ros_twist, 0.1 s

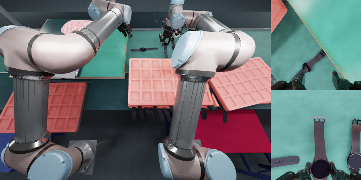R 831 -269 34, -1 -4 -100, 0 -100 4, 42. L 822 50 121, -2 -43 -90, 63 70 -35, 58. Camera 120 0 649, 40 0 -91, -1 -100 0

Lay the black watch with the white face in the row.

right_twist: {linear: {x: -0.001, y: -0.002, z: -0.011}, angular: {x: 0.00, y: 0.00, z: 0.00}}
right_gripper: {position: 0.002}
left_twist: {linear: {x: -0.002, y: -0.041, z: -0.020}, angular: {x: 0.16, y: -0.07, z: -0.25}}
left_gripper: {position: 0.058}
